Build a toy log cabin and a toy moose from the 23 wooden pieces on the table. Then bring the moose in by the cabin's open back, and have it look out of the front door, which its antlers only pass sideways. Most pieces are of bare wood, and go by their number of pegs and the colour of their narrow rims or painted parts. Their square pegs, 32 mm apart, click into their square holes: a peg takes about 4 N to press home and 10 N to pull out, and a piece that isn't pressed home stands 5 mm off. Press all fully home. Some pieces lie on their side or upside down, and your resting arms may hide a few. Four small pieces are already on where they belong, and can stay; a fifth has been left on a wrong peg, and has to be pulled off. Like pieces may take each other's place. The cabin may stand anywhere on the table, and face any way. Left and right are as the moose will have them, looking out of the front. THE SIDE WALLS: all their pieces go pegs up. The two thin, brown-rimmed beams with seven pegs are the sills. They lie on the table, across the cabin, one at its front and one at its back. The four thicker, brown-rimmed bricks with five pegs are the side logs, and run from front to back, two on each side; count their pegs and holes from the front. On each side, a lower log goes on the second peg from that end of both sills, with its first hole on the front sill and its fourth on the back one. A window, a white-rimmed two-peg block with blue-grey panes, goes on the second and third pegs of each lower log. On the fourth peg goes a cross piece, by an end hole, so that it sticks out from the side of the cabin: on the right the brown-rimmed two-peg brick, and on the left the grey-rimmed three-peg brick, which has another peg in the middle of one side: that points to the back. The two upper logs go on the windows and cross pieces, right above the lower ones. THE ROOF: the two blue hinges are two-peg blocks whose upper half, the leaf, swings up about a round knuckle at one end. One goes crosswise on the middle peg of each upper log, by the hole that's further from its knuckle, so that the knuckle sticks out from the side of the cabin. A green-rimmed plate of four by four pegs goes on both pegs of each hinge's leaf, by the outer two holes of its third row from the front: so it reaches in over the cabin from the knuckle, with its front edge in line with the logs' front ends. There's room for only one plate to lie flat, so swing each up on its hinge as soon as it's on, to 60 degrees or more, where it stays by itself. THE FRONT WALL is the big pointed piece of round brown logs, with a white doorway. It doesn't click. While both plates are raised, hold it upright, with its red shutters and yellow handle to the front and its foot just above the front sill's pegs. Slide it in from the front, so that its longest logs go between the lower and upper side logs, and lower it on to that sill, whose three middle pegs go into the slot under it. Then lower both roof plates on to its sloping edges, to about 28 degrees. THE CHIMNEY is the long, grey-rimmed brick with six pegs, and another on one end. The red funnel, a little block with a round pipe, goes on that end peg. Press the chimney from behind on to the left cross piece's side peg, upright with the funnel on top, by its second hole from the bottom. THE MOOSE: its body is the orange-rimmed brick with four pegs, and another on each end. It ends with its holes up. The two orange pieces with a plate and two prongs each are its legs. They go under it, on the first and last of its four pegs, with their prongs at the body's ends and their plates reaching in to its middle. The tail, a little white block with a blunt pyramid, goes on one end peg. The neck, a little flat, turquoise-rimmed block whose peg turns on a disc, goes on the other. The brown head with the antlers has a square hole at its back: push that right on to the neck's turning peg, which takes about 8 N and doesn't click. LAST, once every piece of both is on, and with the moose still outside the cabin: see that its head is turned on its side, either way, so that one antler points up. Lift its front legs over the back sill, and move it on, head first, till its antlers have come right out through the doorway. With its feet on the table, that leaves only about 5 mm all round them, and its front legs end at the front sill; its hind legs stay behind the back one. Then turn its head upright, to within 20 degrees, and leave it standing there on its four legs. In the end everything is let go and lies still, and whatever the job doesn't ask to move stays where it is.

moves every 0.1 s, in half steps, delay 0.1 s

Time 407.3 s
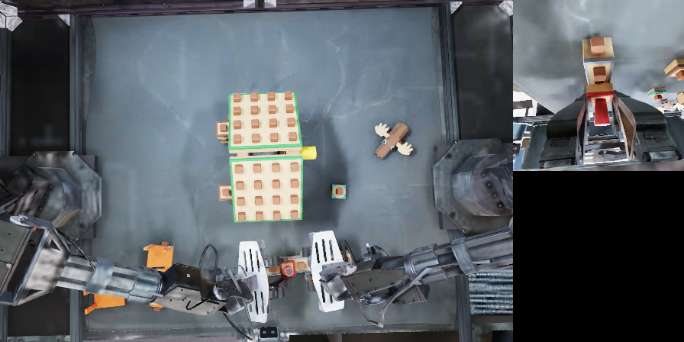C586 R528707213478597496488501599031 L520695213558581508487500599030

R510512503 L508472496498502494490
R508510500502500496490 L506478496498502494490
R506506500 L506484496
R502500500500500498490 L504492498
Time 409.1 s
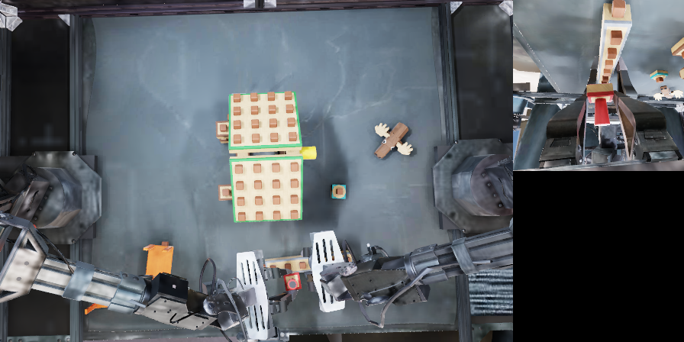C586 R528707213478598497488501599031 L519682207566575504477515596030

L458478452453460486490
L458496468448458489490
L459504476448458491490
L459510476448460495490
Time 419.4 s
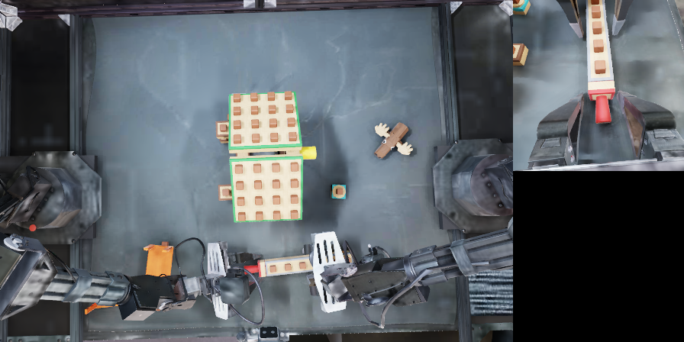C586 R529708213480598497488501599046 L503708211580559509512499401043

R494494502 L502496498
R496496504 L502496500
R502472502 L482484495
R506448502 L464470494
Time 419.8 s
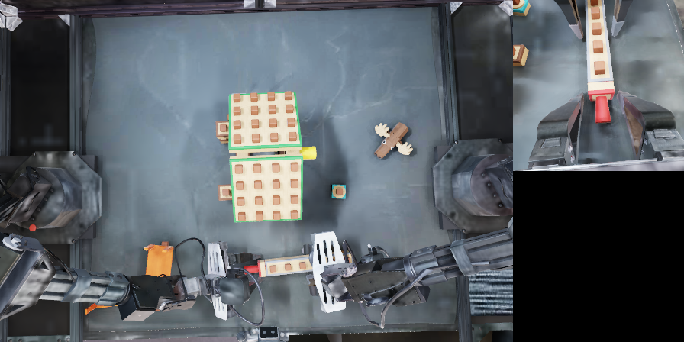C586 R530708213480598497488500599046 L503707212580559509512499401043

R523408513496504502495 L465458484508510504500
R535378520492508504495 L473454475513518511500
R541374530474526505489 L505458476519522515500
R542386538458538504492 L535458480519522515500
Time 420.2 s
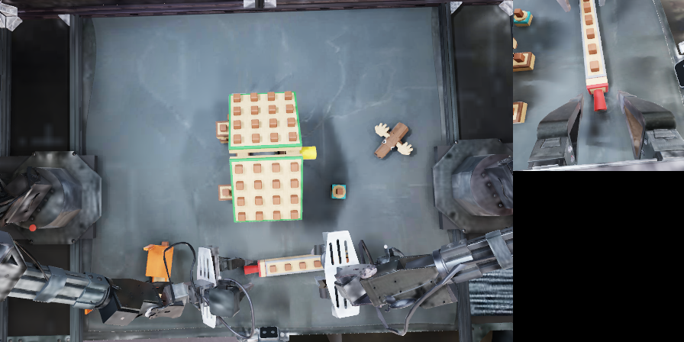C586 R534689215477597492494506600039 L499699209578562507501509400043

R522414541448550507490 L559458489519522511507
R508440536444552507494 L574456502520518509507
R494460534445556509492 L579456516522514507508
R484468537447558511494 L581464524526512509505
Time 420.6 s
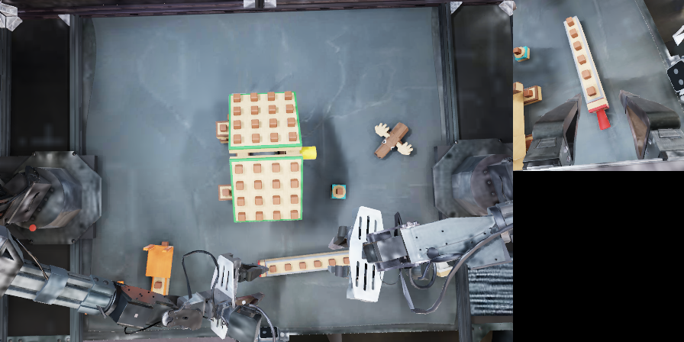C586 R536676222466590471523538590029 L509691208575566505484526405050

R480476547449560511491 L578472534527512513506
R475482555451564510494 L576478544529510517500
R477492565454566508491 L567486553529508523500
R478500571456566506493 L559492555527508529500
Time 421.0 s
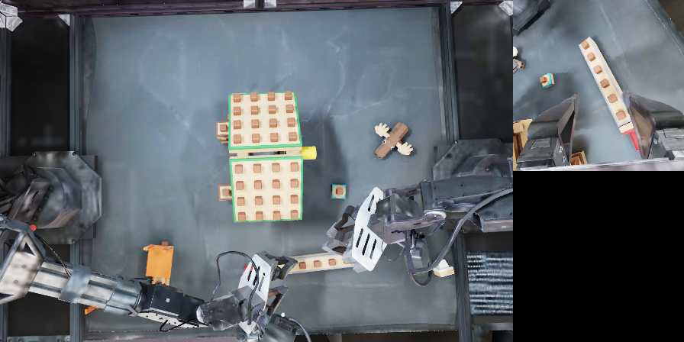C586 R533672232448577463549562561018 L521686215569571513471544415056

R482510581456568502490 L546502550524514537500
R488518587458570500493 L538506544520520543500
R495528592458572496489 L526514533512528549500
R503534592458570494493 L521516521505534554500
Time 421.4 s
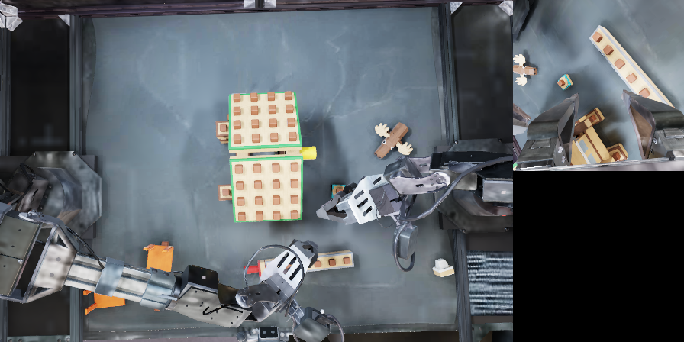C586 R530674247433568470565573520001 L527686223551584517446547430056

R511544591456570492500 L514516505495540552500
R518554589455570488500 L510512495487544549500
R524562577451566485500 L509508484482546541500
R528568572449564483500 L507506478478548535500
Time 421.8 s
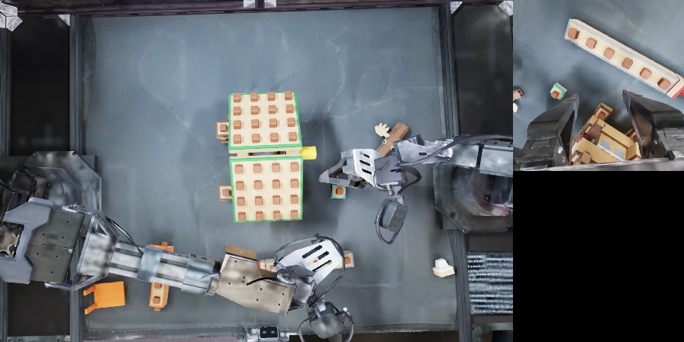C586 R533680262426565483567570474000 L528689224525597505416524451056

R529570562445562485500 L509500476477544527500
R527572553443558487500 L509498474477542521500
R522568543438556491500 L511498479479536515500
R518564541436556493500 L511500481479532511500
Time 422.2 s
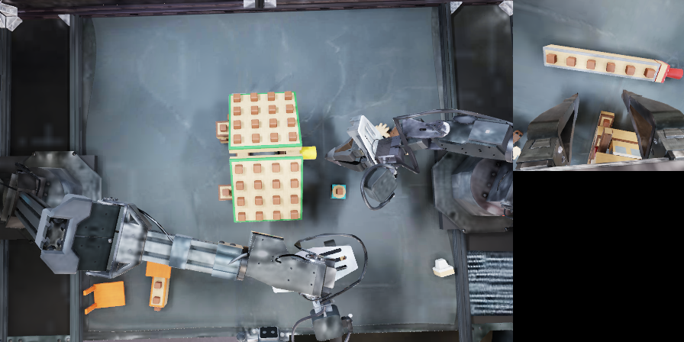C586 R538691273425565488554550432000 L528689220508599489403505476056

R508558542436554499500 L509510482484524507500
R498552544436552505500 L511518485486518503500
R481548561439554513500 L511526489490510501500
R468544576443554519500 L508530490494504500500
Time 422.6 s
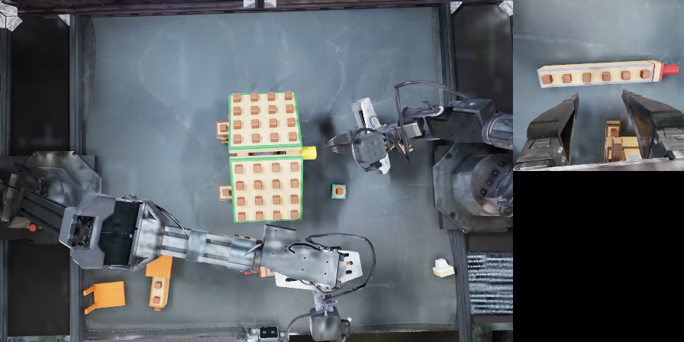C586 R538701280421560489527519406000 L529692217501598481401499489056

R450536586459546520500 L508516494
R437532589473536519500 L508510496
R437526563487518513500 L504508498
R442522541496508508500 L504506498
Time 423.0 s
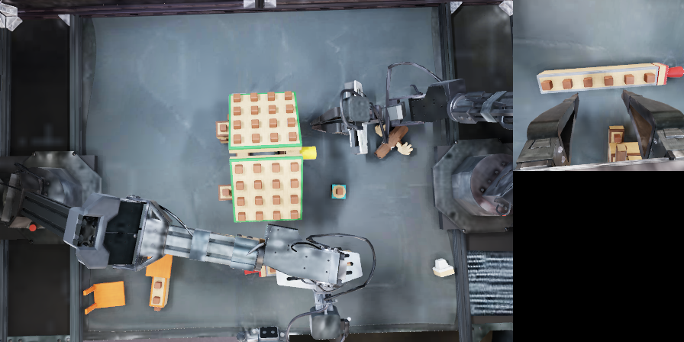C586 R529707293414550497504501400000 L529694217502598481401500489056

R451516520 L504504498
R456512504 L504504498
R472508497 L502504498
R484504495
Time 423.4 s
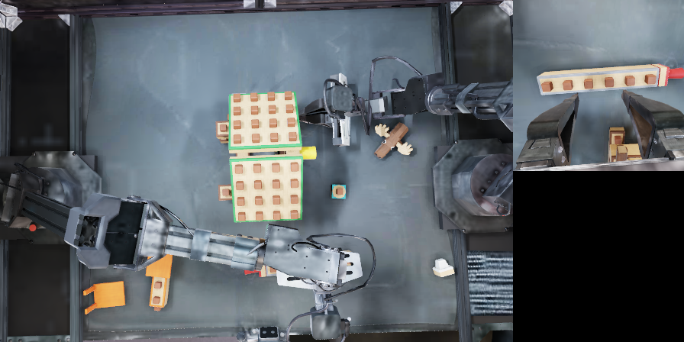C586 R523709296413549498503501400000 L530694216502598480401500489056

R492502500
R494502500
R494502498
R496502498
R496500498
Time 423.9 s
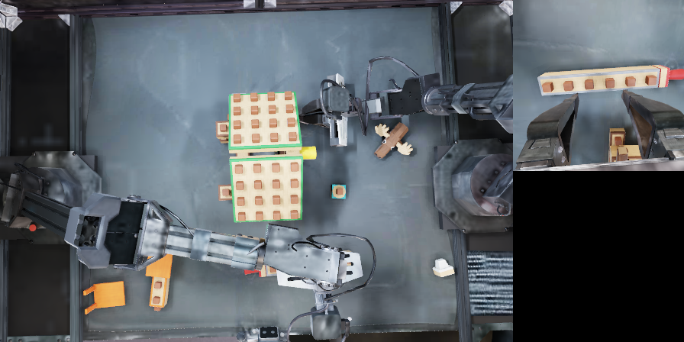C586 R522709296413549498503501400000 L530694216502598479401500489056

R498502496
hold
hold
hold
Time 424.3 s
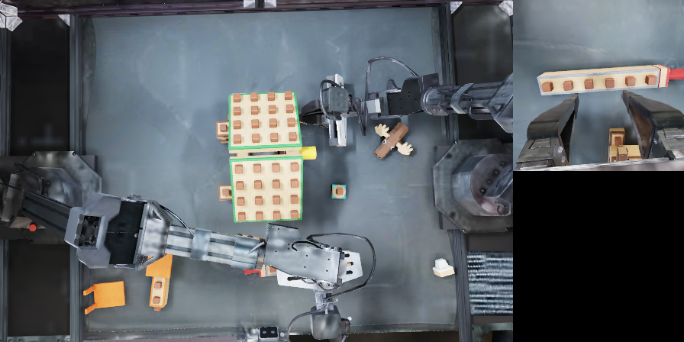C586 R522709296413549498503501400000 L530694216502598479401500489056

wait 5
L500508496
L498516494
L498518492
L499516490
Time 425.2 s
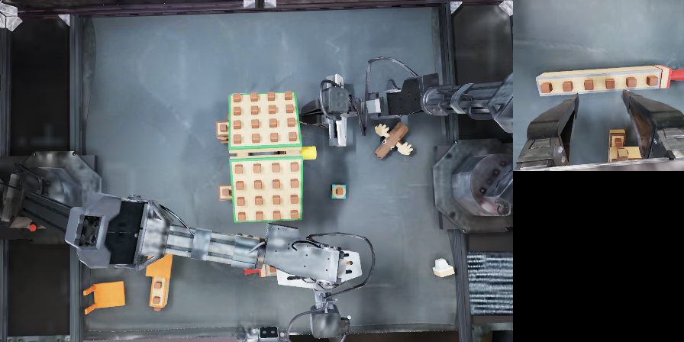C586 R522709296413548498503501400000 L530696216502598479401500488056

L497516486
L497516486
L499512488
L501506488
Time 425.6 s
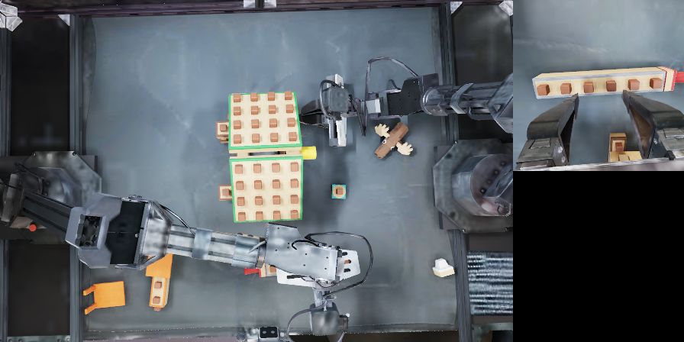C586 R522709296413548498503501400000 L530698216503598479401500488056

L501502490
L501496490
L501494488
L501494488
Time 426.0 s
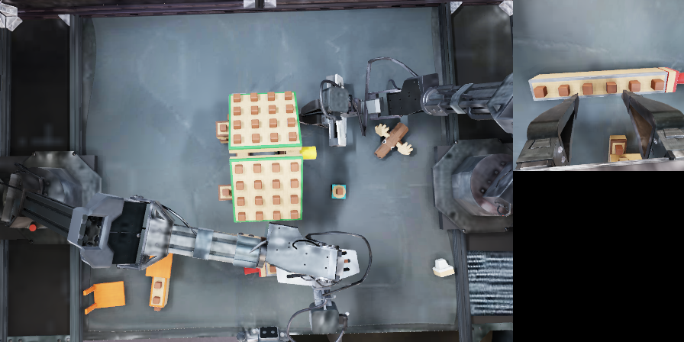C586 R522709296413548498503501400000 L530700216502598480401499488056

L501492490
L502492492
L502494496
hold
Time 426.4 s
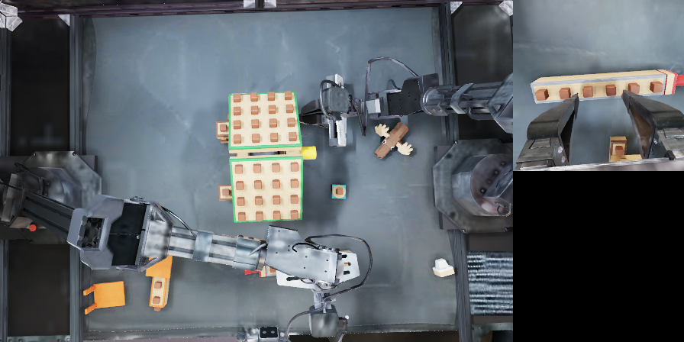C586 R522709296413548498503501400000 L530699215502598479401500489056

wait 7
L500506500
L500510500
L496518498
L496520500
L496516500
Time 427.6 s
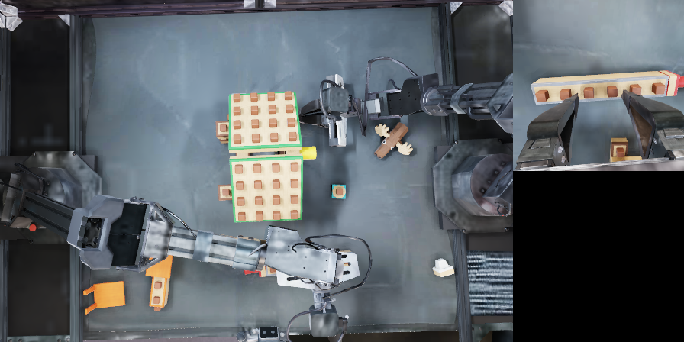C586 R522709296413548498503501400000 L530700215503598479401500488056

L498508500
L498506498
L498508498
L498508500
L498508500
L498508500
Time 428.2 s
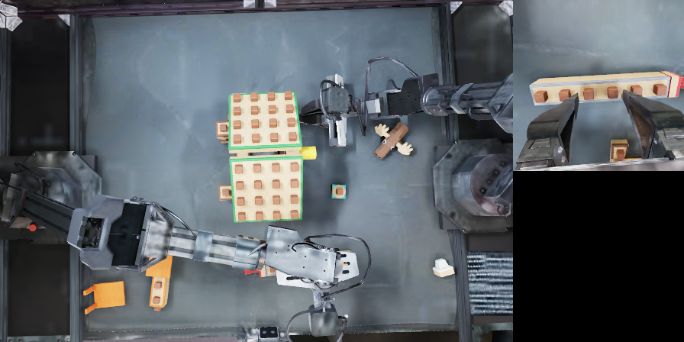C586 R522709296413548498503501400000 L530701215503598479401500488056

L498506500
L498504498
hold
hold
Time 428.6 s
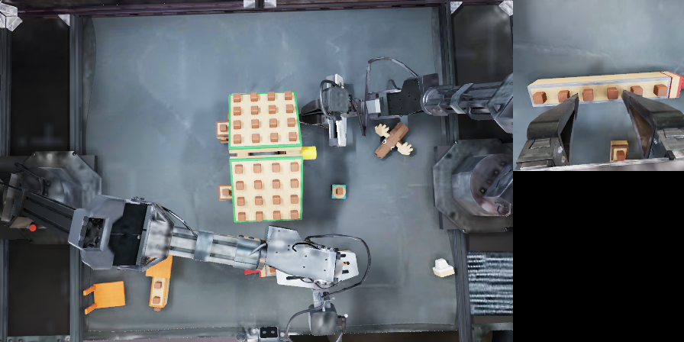C586 R522709296413548498503501400000 L530702215502598479401500488056

hold
hold
L500498500498500500460
L502498502498498500460
